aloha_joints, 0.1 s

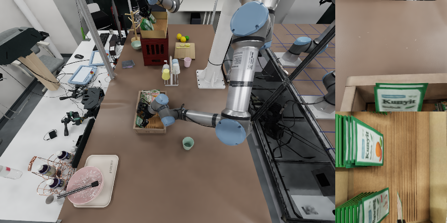R joints 71 -28 87 -158 137 97, 591 -289 436, -34 0 -94, -94 1 34, 1. L joints -52 -94 -88 -143 -97 -57, 604 548 81, 55 0 -84, 0 -100 0, 88. Camera 382 1113 1013, 2 -57 -82, -100 -3 -1
[-0.915, -1.637, -1.527, -2.496, -1.694, -0.987, 1.00, 1.236, -0.486, 1.511, -2.758, 2.394, 1.689, 0.01]

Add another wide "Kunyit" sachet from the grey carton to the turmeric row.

[-0.911, -1.657, -1.491, -2.514, -1.690, -0.989, 1.00, 1.226, -0.502, 1.509, -2.732, 2.397, 1.703, 0.00]
